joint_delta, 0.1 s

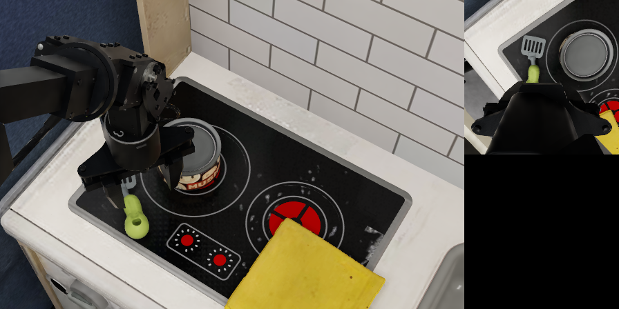R joints 13 9 36 4 45 -49, 259 62 63, 1 3 -100, 85 -52 -1, 43. Camera 30 -191 635, 44 30 -84, 56 -83 0

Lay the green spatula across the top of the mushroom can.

R512493511484497547501
